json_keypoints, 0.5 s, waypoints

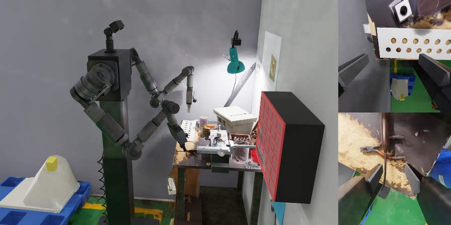R 436 -113 64, 31 17 -94, 45 -89 -1, 36. L 449 422 120, -1 1 -100, -1 -100 -1, 80. Camera 516 -1714 871, -10 93 -34, 99 10 0
{"right": {"points": [398.5, -132.5, 176.1, 423.4, -87.6, 64.1, 448.6, -137.8, 63.6]}, "left": {"points": [450.2, 420.6, 239.8, 448.3, 371.8, 119.3, 448.8, 471.8, 120.3]}}

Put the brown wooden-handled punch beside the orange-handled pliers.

{"right": {"points": [397.7, -111.1, 177.6, 420.1, -67.2, 64.7, 445.5, -116.8, 64.2]}, "left": {"points": [450.1, 420.3, 239.9, 448.3, 371.6, 119.4, 448.7, 471.5, 120.4]}}
